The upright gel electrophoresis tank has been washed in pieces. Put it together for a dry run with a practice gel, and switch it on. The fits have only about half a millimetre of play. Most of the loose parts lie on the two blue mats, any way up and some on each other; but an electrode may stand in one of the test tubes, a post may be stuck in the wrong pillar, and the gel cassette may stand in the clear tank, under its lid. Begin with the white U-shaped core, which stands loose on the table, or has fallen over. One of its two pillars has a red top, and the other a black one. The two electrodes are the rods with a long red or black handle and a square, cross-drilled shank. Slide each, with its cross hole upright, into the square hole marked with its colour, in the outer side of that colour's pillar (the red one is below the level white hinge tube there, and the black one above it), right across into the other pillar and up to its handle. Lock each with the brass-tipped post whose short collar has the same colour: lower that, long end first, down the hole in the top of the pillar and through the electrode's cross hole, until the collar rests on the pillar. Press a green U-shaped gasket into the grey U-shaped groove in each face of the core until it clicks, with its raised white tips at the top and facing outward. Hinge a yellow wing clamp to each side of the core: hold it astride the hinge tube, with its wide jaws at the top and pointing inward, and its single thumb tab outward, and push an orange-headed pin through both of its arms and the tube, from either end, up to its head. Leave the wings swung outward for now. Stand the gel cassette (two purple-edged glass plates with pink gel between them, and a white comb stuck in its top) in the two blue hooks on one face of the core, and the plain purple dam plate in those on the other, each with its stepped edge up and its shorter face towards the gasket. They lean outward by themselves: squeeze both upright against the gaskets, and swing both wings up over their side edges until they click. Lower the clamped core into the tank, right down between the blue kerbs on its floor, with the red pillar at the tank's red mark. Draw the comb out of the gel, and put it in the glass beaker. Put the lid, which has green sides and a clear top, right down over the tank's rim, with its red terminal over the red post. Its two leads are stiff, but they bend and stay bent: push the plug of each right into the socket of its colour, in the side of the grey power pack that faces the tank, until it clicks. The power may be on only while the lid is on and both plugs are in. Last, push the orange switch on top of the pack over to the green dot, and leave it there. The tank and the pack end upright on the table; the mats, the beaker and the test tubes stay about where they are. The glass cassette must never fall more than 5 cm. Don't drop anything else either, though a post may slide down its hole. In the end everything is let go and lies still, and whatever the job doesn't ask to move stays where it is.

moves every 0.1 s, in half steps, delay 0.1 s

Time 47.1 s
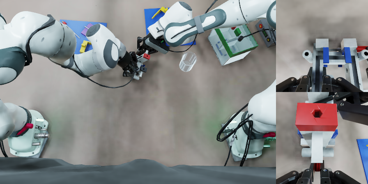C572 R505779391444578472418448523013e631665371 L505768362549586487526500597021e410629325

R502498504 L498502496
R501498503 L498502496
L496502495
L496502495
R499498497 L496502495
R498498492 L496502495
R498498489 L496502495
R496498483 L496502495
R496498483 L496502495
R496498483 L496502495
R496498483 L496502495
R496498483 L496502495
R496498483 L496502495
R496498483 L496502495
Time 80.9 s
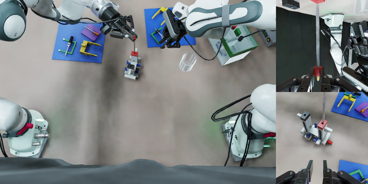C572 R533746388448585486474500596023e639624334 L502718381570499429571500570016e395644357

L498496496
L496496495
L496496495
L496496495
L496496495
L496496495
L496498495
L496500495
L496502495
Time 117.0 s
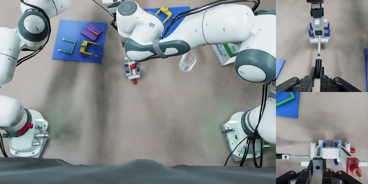C572 R495756381500600500520500402021e590638330 L489770412515570430402501481014e402697374

R502504497 L507496497
R502504497 L507498497
R503504495 L506494499
R503502495 L506488502
R503502495 L507484504
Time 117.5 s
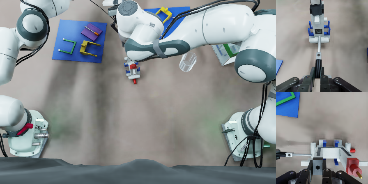C572 R495757381499600500520500402021e590638330 L489773411515570430402502481014e400697375

R503502495 L507482504
R503502495 L507482504
R503502495 L507482504
R503502495 L504484505
R503502495 L501488503
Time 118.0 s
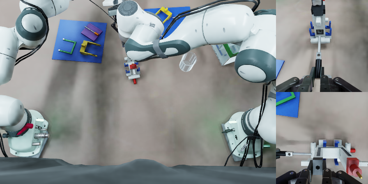C572 R495757381499600500520500402021e590638330 L489772411516570431402503480014e399696375

R503502495 L502492501
R505502496
R504502498 L504502498
R504502498 L503504499
R504502498 L503504499
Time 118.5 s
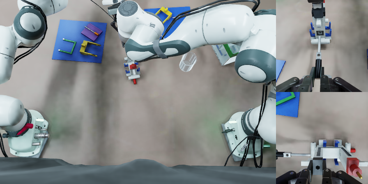C572 R495757381499600500520501402021e590637330 L489771411516571431402503480014e399694375

R504502498
R504502498
R504502498
R504502498
R504502498
R504502498
R504502498 L500498496499498502490
R504502498 L500496488498498506490
R504502498 L499496487498498506490
R504502498 L500496486
R504502498 L500494488
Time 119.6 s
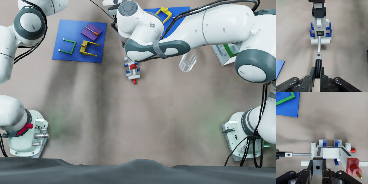C572 R495757381499600500520501402021e590637330 L489771410515571431402501479014e398694375

R504502498 L499492490
R504502498 L498490492
R504502498 L497490491
R504502498 L497488491
R504502498 L498488489
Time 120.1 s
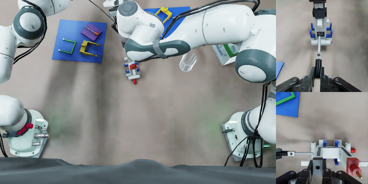C572 R495757381499600500520501402021e590637330 L490772409516570431402501479014e398694375

R504502498 L496488488
R504502498 L497486486
R504502498 L498486482
R504502498 L498486477
R504502498 L500486471
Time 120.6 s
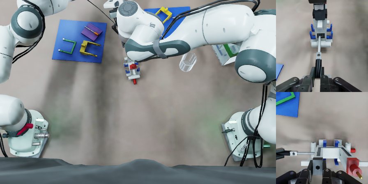C572 R495757381499600500520501402021e590637330 L491772407516570430402501479014e396693376

R504502498 L502488463
R504502498 L504488457
R504502498 L504488457e472458503
R504502498 L502488463
R504502498 L498488470
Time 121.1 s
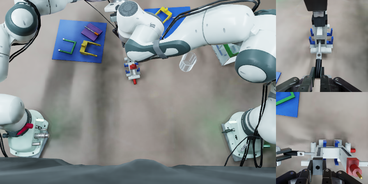C572 R495757381499600500520501402021e590637330 L492772401516569430402501479014e393690377

R504502498 L496490476504500505490
R504502498 L497490479504500505490
R503502499 L496492481504500505490
R503502499 L495492482505500503490
R503502499 L495492490505500503490
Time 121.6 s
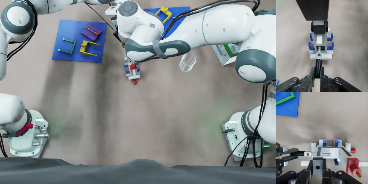C572 R495757381499600500520501402021e590637329 L493772397516569430402501479014e390687377

R503502499 L493490493
R503502499 L492490497
R503502499 L493490500
R503502499 L493490500
R503502499 L494490501
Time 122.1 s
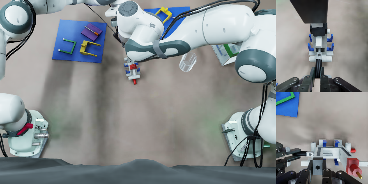C572 R495757381499600500520501402021e590637329 L493772396516570430402501479014e389686377

R503502499 L494490501
R503502499 L494492501
R503502499 L494498501
R503502499
R503502499
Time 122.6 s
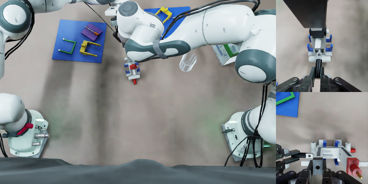C572 R495757381499600500520501402021e590637329 L492770396514571431402500479014e389684377

R503502499
R503502499
R503502499
R504502498
R503502499
R503502499
R503502499
R503502499
R503502499 L504500498500498500490
R503502499 L506500494503498499490
R503502499 L504500493
R503502499 L501500491
R503502499 L498496492
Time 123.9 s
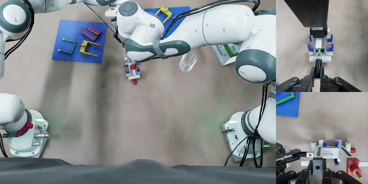C572 R495757381499600500520501402021e590637329 L493771395515572432402501479014e389684377

R503502499 L496494495
R503502499 L496492495
R503502499 L498494496
R503502499 L497494493
R503502499 L497494493
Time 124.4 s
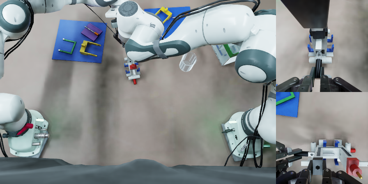C572 R495757381499600500520501402021e590637329 L493771395516572432402501479014e388684377

R503502499 L495494492
R503502499 L495492492
R503502499 L497492491
R503502499 L498492489
R503502499 L498492484
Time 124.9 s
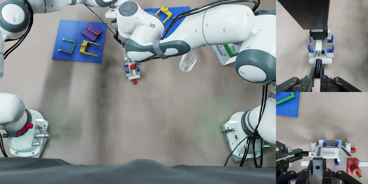C572 R495757381499600500520501402021e590637329 L493771394516572432402501478014e388683377

R503502499 L499494480
R504502500 L499494480
R504502500 L499494483
R503502502 L499494483
R503502502 L498494484
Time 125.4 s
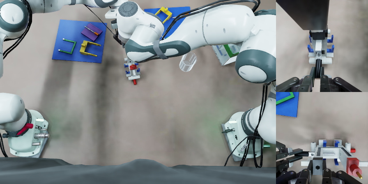C572 R495757380499600500521500402021e590637329 L493771394516572433402501478014e387683377

R503502502 L498494484
R503502502 L498494484
R502502504 L500494486
R504502505 L499494487
R505502508 L499494490
R503502509 L500496493
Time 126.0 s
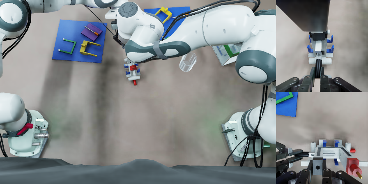C572 R495757380499600500521500402021e590637329 L493771392516572433403500478014e386682377

R503502509
R503502509 L500500512
R503502509 L498500518
R503502509 L498500518
R503502509 L499500513
R503502509 L499500509
R503502509 L501500503
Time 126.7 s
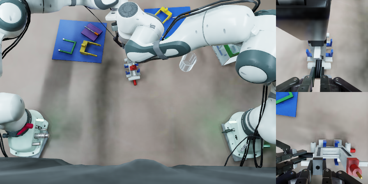C572 R495757380499600500521500402021e590637329 L493770390515572432402500478014e386681377

R503502509 L501502498
R503502509 L503502492
R503502509 L505502489
R503502509 L505502484
R503502509 L505502482
R503502509 L503502485
R503502509 L502502489
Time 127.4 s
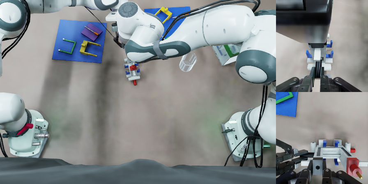C572 R495757380499600500521500402021e590637329 L494770389515571432402500479014e386681377

R503502509 L502502494
R503502509 L500502496
R503502509 L500502496
R503502509 L500502496
R503502509 L500502496
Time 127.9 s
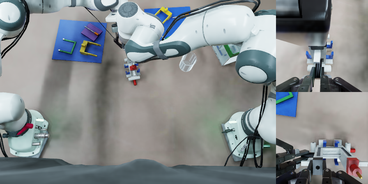C572 R495757380499600500521500402021e590637329 L494770388515572432402500478014e385681377

R503502509 L500502496
R503502509 L500502496
R503502509 L502502497
R503502509 L502502497
R503502509 L502502497
R503502509 L502502497
R503502509 L502502497499500502514
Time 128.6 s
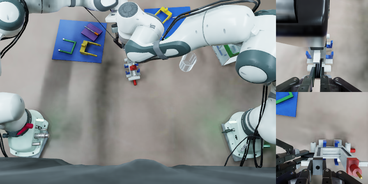C572 R495757380499600500521500402021e590637329 L494770388516572433402500478014e385680377

R503502509 L502502497499500502510
R503502509 L502502497499500502510
R503502509
R503502509 L500502507
R503502509 L497502512
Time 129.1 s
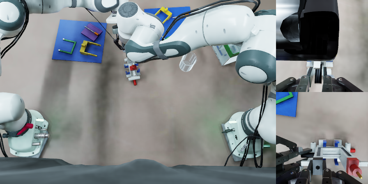C572 R495757380499600500521500402021e590637329 L494770386515572432402499478024e385680377

R503502509 L496502514
R503502509 L496502514
R503502509 L496504514
R503502509 L496504509
R503502509 L498502503
R503502509
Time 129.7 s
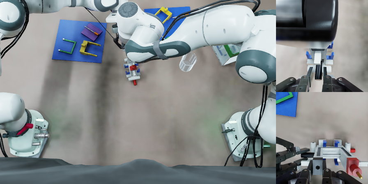C572 R495757380499600500521500402021e590637329 L494770388515572433403499477024e385680377

R503502509
R503502509
R503502509
R503502509
R503502509
R503502509
R503502509
R503502509
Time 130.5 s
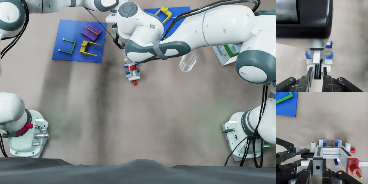C572 R495757380499600500521500402021e590637329 L493771388515572433403499478024e385680377

R503502509
R503502509
R503502509
R503502509
R503502509
R503502509499500497516
R503502509499500497516
R503502509499500497516
R501500510500500500511
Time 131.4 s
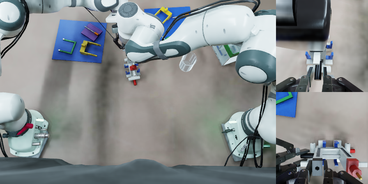C572 R496757379500600499521500402031e590637329 L494771387515572433402499478024e385680377

R495494511
R495494511
R495494511
R495494511
R495494511
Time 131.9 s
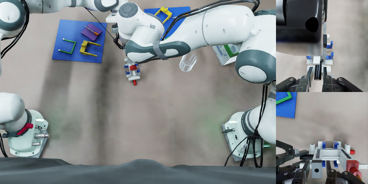C572 R496758380500600499520499402036e590637329 L494771388515572432402499478024e385680377

R493494507
R491494503
R490494501
R494496498
R495496497
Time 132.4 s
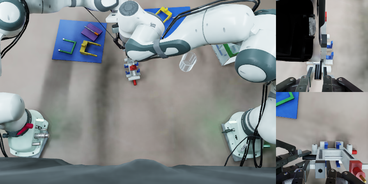C572 R496757381499600500520500402036e590637330 L494771388515572433402499478024e385680377

R498498496
hold
hold
hold
hold
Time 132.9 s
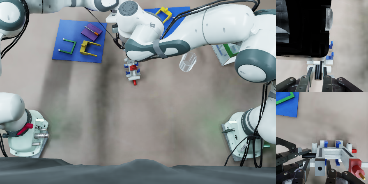C572 R495757381499600500521500402036e590638330 L494771388515572432402500478024e385680377

hold
L495476523
L489452543
L478438548500488500500
L469434544502476501500
L455444521504464505500
L444452502505454508500
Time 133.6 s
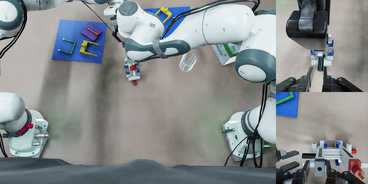C572 R495757381499600499521500402036e590638330 L493763395519572434404501472024e382678377

L435460482506450509500
L428466468507448512500
L422472462506448513500
L421474461506448516500
L421476463506446516500
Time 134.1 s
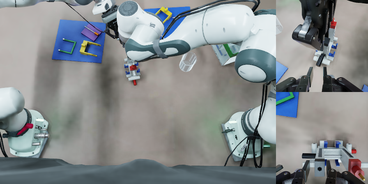C572 R495757381499600499521500402036e590638330 L487755397537574444416501445024e364667374

L422478466506446516500
L422480466508446517500
L420482469507444519500
L420486469507444519500
L418488473507444519500
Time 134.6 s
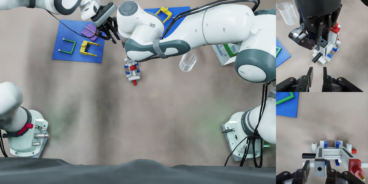C572 R495757381499600499521500402036e590638330 L478748395550576460438500422024e349653364

L416492475507444519500
L415494476506442520500
L429506480504458519500
L443518485505472518500
L459524490505484515500
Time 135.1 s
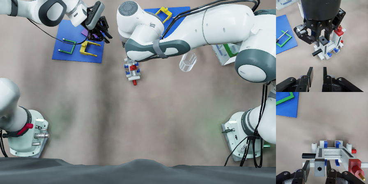C572 R495757381499600499521500402036e590638330 L470742392556579476462500408024e342641351

L472522496502488511500
L478520498501490510500
L479518499501490510500
L478518500502492508500
L480516501503494509500
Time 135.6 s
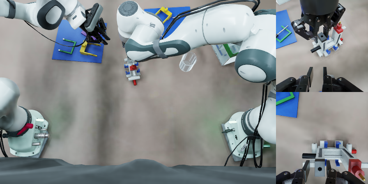C572 R495757381499600500521500402036e590638330 L468744391555581478466498406024e343637348

L483510504503496507500
L491504503
hold
L504496500
L507494500
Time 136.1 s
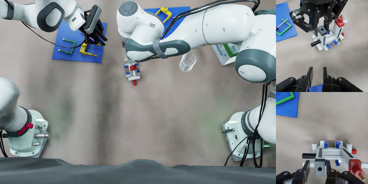C572 R495757381499600500521500402036e590637330 L465746392552584481468499405024e345634345

L508494498
L508494498
L508494498
L506496499
L506496499
L504496500
L504496500
R500468500 L504496500
R500436500 L504498500
R501398498 L504498500
R502372497
R503400492
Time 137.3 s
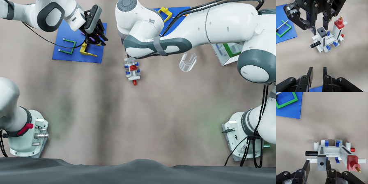C572 R495749382500600500521500402036e591636329 L466745391553583481468498405024e345634346

R502438489
R501480487
R499504487 L497502501
R499512487 L497502501
R497510491 L497502501
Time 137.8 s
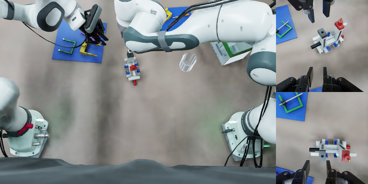C572 R496738382500600501521501402036e595632326 L466745391553582481468498405024e344635346

R496506495 L497502501
R496502500 L497502501
R496498502 L497502501
R496498502 L497502501
L497502501
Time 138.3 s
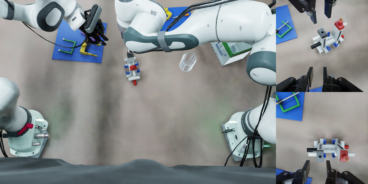C572 R496739381500600499520499402036e595632326 L466745391553582481468498405024e344635346

L497502501
L497502501
L497502501
R506504506499504497500e497502501 L497502501
R517516525496516495500e490510508 L497502501
R536532552491532492500e481522519 L497502501
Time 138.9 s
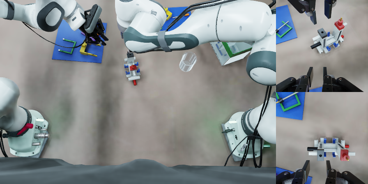C572 R496739381499600499520499402036e594633327 L466745391553582481468498405024e344635346

R559552586487552487500e470536528 L497502501
R576564611486568481500e457552537
R584570628486578477500e444566542
R585566634487584475500e435578541
R582556634491586473500e430586538
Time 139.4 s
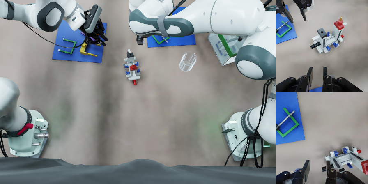C572 R510749398503599489485489402036e592638331 L466745391553582480468498405024e344635346

R576540633496584473500e429588533
R567520624500580474500e432588525
R553502613506572476500e436584518
R539488599511562476500e443578511
R523478579512550477500e449568505
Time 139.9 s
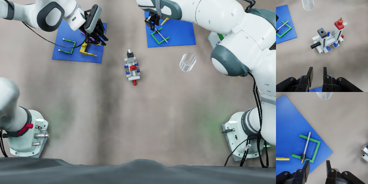C572 R527756421506598481437489423036e583650338 L466745391553582480468498405024e345635346

R511476557510538480500e457558501
R502480537508526484500e465546499
R497486519507516485500e473532497
R496490509505508489500
R494490501504506491500
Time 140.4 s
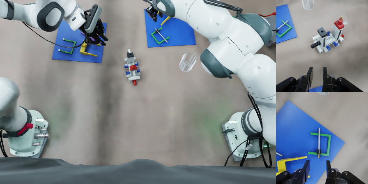C572 R530754431508598484423496436036e578657339 L466745391553583481468498405024e345635346

R498490499501506491500
R498488499501506491500
R499490497501504491500
R497492501503502492500
R497496501503502495500
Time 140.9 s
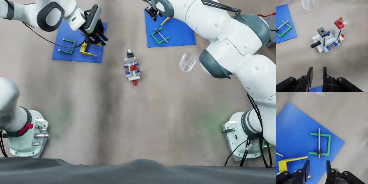C572 R530753431510598484422498437036e577658339 L466745391553583481468499405024e345635346

hold
hold
R504502500
R504500500
hold
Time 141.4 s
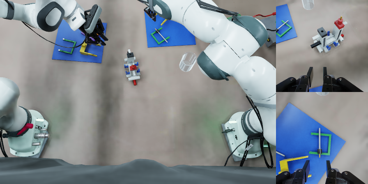C572 R530753431512598486422501438036e576659338 L466745391553583481468499405024e345635346

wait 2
R499524497
R499542497
R501558498
R499552502e479530496
R498548503e477532492
R500540507
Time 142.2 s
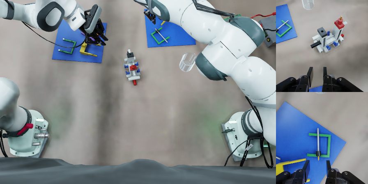C572 R530759430511598483420499439036e575661338 L466745391553583481468499405024e345635346

R501534506504494498500
R500530504503494499500
R498526506504494500500
R499522509504494500500e480526487
R499522509504494500500e476528485
